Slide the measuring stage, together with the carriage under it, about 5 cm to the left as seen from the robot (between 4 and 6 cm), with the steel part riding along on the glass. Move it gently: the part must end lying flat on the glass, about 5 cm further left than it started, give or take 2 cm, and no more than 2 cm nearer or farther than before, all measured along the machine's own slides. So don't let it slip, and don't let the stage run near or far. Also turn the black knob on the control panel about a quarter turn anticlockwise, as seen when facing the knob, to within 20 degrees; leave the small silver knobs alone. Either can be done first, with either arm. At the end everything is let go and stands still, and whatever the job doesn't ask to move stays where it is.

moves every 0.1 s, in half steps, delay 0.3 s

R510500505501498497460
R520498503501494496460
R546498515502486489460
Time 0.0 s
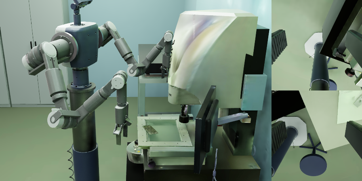C520 R479692594499600502464501407074e420658588 L550678791496600503537504407075e503654784

R567498525502482482460
R586498532503478478474
R599498538506474475490e517492505
R593498538504476477500e514490503
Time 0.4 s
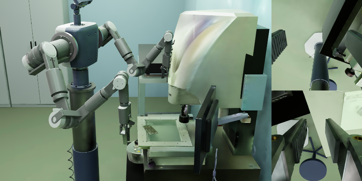C520 R489692598507600504473506404010e421659590 L550678791496600503537504407075e503654784

R579498531503478480500
R567498525503482484500
R551498518502486489500
R534496511501490491500
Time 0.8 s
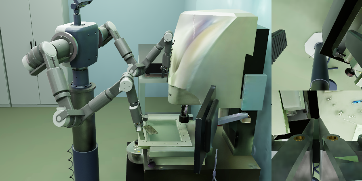C520 R510693606525596511493513401000e424658592 L550678791496600503537504407075e503654784

R518498504501494496500
R508498497
R500498494
R498498494
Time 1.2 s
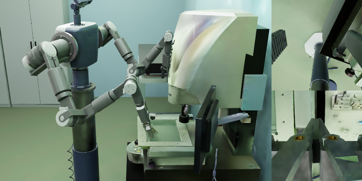C520 R518693610530594515502515401000e426658594 L550678791496600503537504407075e503654784

R498496494
R498496494
R499498496
hold
hold
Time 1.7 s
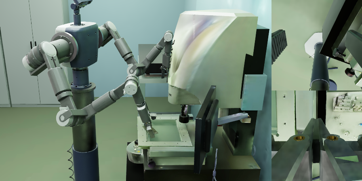C520 R519692610530594515502515401000e426658595 L550678791496600503537504407075e503654784

R506510498498500501500
R512522498496500499500
R523544500491500499500
R532562499489500500500
R532572501490500502500
R532576501490502502500
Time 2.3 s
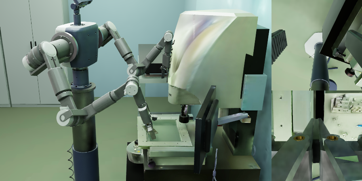C520 R522697608531594511502510401000e426658596 L550678791496600503537504407075e503654784

R529574502490500502500
R520574503492500501500
R509554518
R499536532
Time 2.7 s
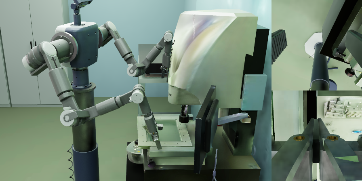C520 R529712608531595502501502400000e427661601 L550678791496600503537504407075e503654784

R498520530
R498508524
R499502520
R499500515
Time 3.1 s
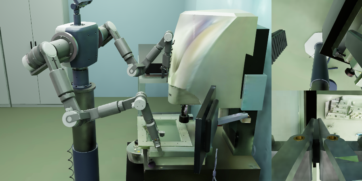C520 R530721612531595501501500400000e427663605 L550678791496600503537504407075e503654784

R501500519
R499500526
R500498528
R500500528
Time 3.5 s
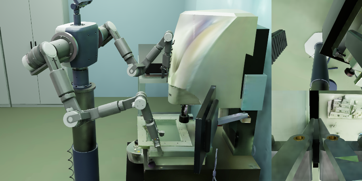C520 R530721614531595500501500400000e427664607 L550678791496600503537504407075e503654784

R501500525
R501500525
R498500524
R498500524
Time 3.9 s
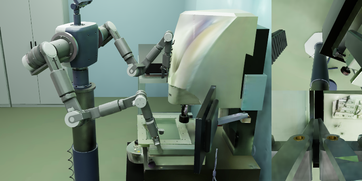C520 R530721620531595500501500400000e427664609 L550678791496600503537504407075e503654784

R501500519
R501500515
R500500511
R498500507
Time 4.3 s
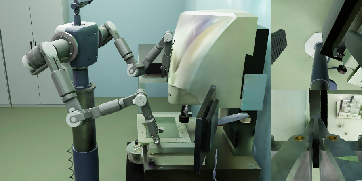C520 R530721624531595500501500400000e428665611 L550678791496600503537504407075e503654784

R499500504
hold
hold
hold
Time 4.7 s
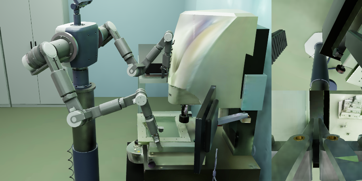C520 R530721625531595500501500400000e428665611 L550678791496600503537504407075e503654784

R498492494
R496482489
R485460482498502505500
R475440479495504508500
R454440508490510512514
R429448539487516516509
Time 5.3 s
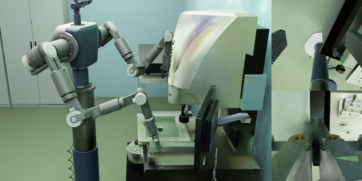C520 R527718625528596500501500400000e429664611 L550678791496600503537504407075e503654784

R424466571490514512518
R427484586492514507511
R423496592494516507521
R424500594496516508515
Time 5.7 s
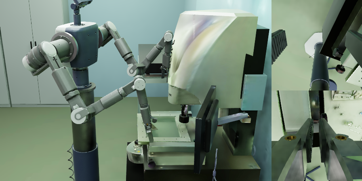C520 R514707630518598490490492401010e432663615 L550678791496600503537504407075e503654784

R426508600497514503522
R430514600496514499515e484520555
R438528604497514492519e468526548
R446536603498514482513
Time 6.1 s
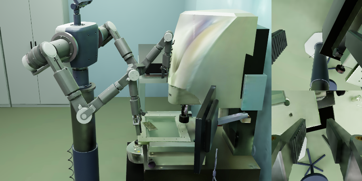C520 R498707649512598483477486404033e430667627 L550678791496600503537504407075e503654784

R458552601500514472515
R470562598502512465509
R478566585501510463509e426534508
R486568571501508463505e438524495
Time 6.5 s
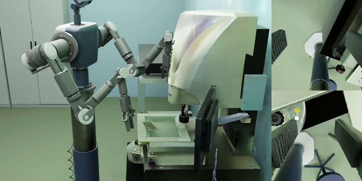C520 R488714670523595479462489408054e420673636 L550678791496600503537504407075e503654784

R498558554498502467505
R498550541499502473500
R498540530501504478500
R497534522500502483500e485504495
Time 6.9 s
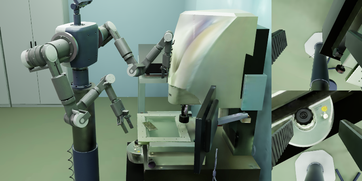C520 R487726686548585478454503411061e407680640 L550678791496600503537504407075e503654784

R500522513500502487500e499500492
R501514508498500494500
R501506504
hold
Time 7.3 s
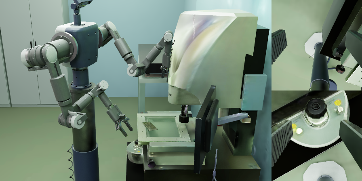C520 R487732691559578478453511412062e401682640 L550678791496600503537504407075e503654784

hold
hold
R509508497499504496500
R517516494497508492500
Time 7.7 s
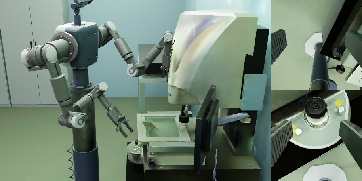C520 R488733691560577476453510413062e401682640 L550678791496600503537504407075e503654784

R529526487495514487500
R538534482491520482500
R536532481490520484500
R531524486493518486500
R524518489494516489495
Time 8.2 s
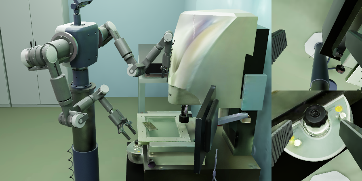C520 R495738687564569466444512418062e401681645 L550678791496600503537504407075e503654784

R518514491495512493495
R513506495498508494495
R505502496497504497495
R502502499499502498495
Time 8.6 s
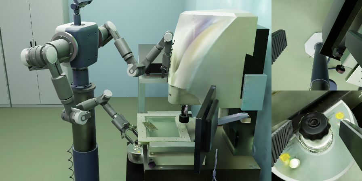C520 R500742684566561456436514424058e403680652 L550678791496600503537504407075e503654784

R500502500500500500495
R500500500500500500495
R502500499500500500495
R500500500500500500495
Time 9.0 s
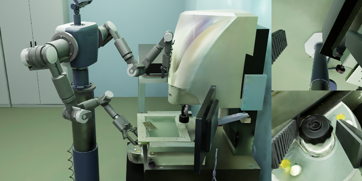C520 R501743684566560454435514425052e403679655 L550678791496600503537504407075e503654784

R499500498500500500495
R499502498500500500495
R500500500500500500495
R500500500500500500509
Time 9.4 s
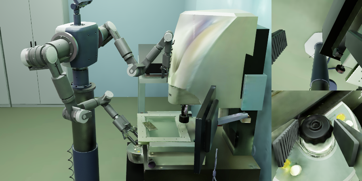C520 R501743684566560454435514425046e403679655 L550678791496600503537504407075e503654784

R501500502498496501500
R501500502498492501500
R503500503496482501500
R501500502494472500500
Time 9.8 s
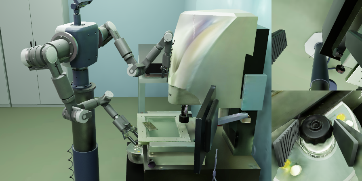C520 R501743684566560454435514425046e403680653 L550678791496600503537504407075e503654784

R502500499494468500500
R501502497494464500500
R501500497491464499500
R501500496491464499500
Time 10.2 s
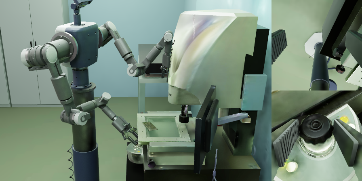C520 R501743685573559464450510414046e402681644 L550678791496600503537504407075e503654784

R499500498491464499500
R501500496493464498500
R501500497493464498500
R501498496491464499500
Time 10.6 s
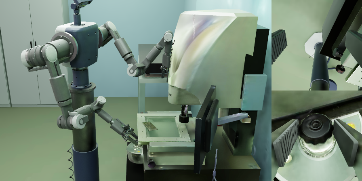C520 R502743685580557482475506403046e402680627 L550678791496600503537504407075e503654784

R501498497491464499500
R502498495491464499500
R501498497491464499500
R501498496493464498500
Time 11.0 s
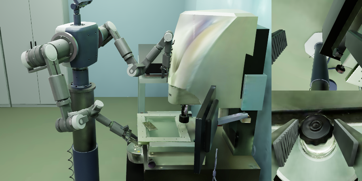C520 R502743686583556502502500400046e405675610 L550678791496600503537504407075e503654784

R501498496493464498500
R502498493491464499500
R502498495491464499500
R504496494491464499500
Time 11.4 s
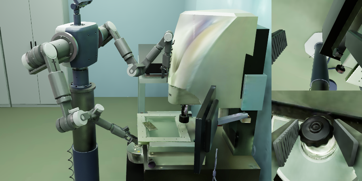C520 R502743687580556522530496405046e410666596 L550678791496600503537504407075e503654784

R504496494491466499500
R504496494490466497500
R504498494490466497500
R504498494493470498500
